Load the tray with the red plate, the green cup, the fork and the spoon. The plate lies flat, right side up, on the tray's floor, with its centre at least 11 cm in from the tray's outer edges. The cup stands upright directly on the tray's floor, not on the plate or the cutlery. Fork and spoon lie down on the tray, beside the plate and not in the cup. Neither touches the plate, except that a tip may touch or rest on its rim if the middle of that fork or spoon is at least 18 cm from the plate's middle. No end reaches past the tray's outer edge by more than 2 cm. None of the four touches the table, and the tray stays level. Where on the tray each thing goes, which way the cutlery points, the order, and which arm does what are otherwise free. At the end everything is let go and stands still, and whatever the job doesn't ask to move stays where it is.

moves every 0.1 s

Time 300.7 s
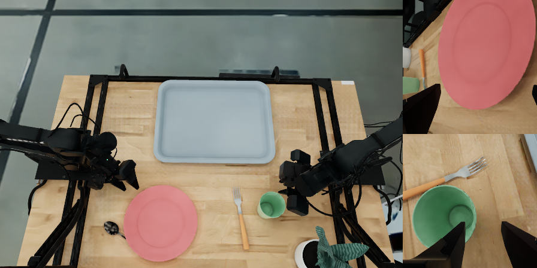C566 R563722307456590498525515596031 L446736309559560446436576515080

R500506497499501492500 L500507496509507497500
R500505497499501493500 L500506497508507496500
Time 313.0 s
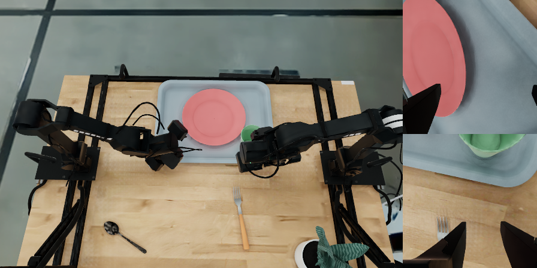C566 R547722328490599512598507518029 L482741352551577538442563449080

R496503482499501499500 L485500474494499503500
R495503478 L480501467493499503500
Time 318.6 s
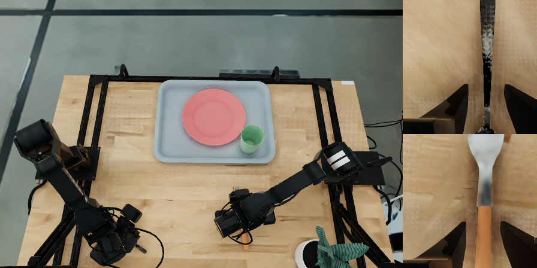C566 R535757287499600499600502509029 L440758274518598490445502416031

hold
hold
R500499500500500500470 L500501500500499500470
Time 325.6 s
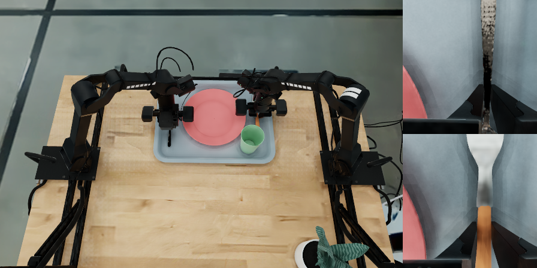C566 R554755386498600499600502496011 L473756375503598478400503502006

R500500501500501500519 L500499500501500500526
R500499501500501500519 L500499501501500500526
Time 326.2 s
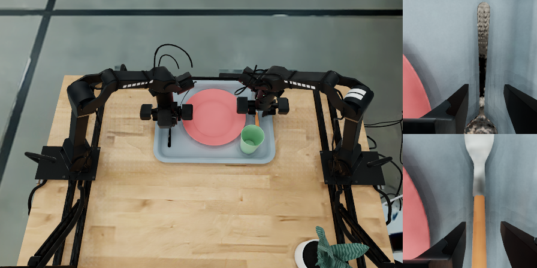C566 R555749385498600499600502495029 L472751374503598478400504502030

R520474484 L478472488
R526469479 L471468484
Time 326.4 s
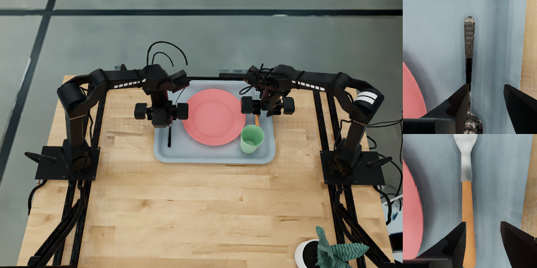C566 R559744382498600500600502495029 L467745372503598478400504502030

R530467477501501501500 L467467483
R530467477 L467467483
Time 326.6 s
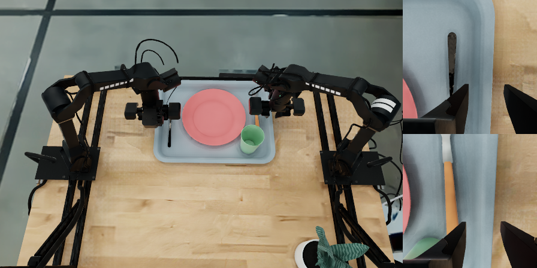C566 R565737377497600500600503495029 L461738368503598478400504502030

R530466477500501500500 L467466483
R529464477499500499500 L468465483
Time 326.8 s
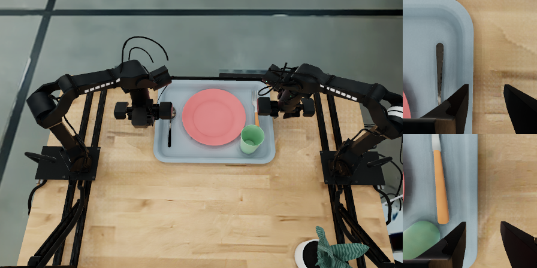C566 R571730373497600500600503495029 L454731365504598478400504502030

R517478486 L481479490
R505493496 L493493496
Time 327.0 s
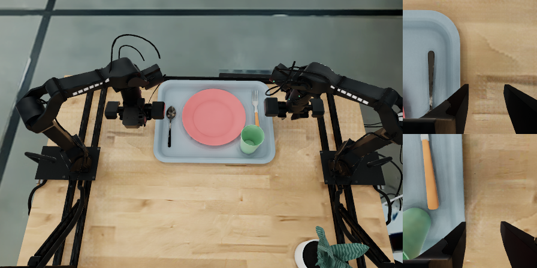C566 R574726370498600499600502495029 L450727363503597478400503502030

hold
hold
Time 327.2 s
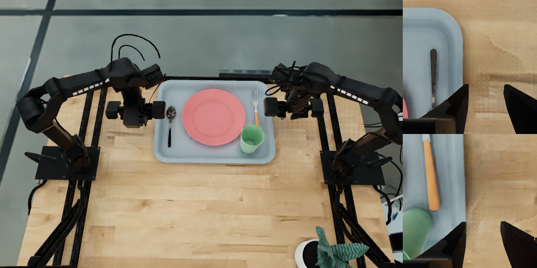C566 R574726371498600500600502495029 L451727363504598479400504502030

hold
hold
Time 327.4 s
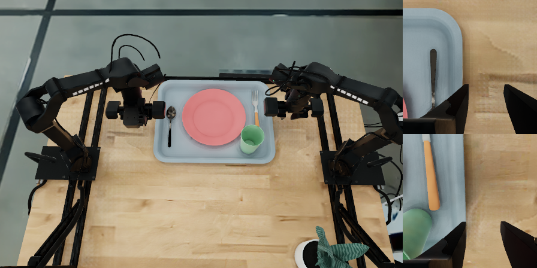C566 R573726371498600500600502495029 L451727363504598479400504502030

hold
hold
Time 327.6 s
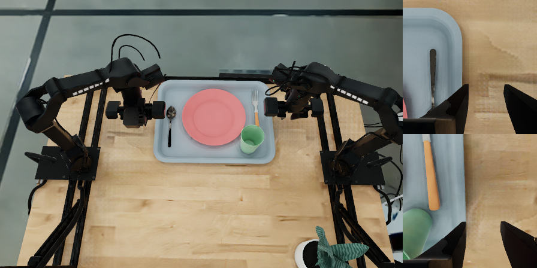C566 R574726371498600500600502495029 L451727363503598479400504502030

hold
hold
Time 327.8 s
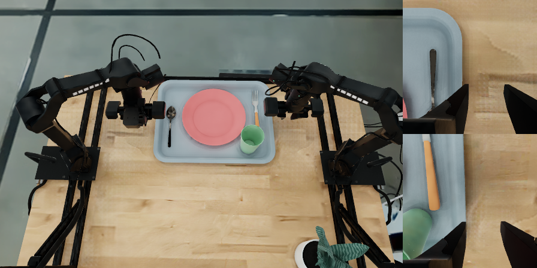C566 R573726371498600500600502495029 L451727363503598479400504502030

hold
hold
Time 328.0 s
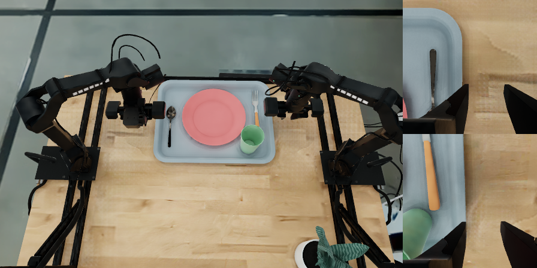C566 R573726371498600500600502495029 L451727363503598479400504502030

hold
hold
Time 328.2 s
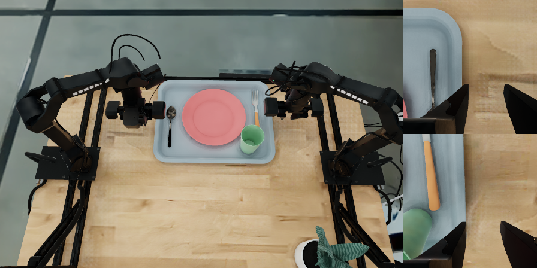C566 R573726371498600500600502495029 L451727363503598479400504502030

hold
hold
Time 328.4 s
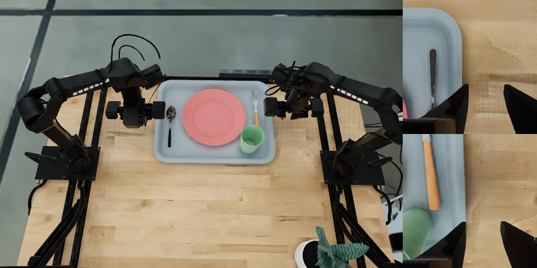C566 R573726371498600500600502495029 L451727363503598479400504502030

done
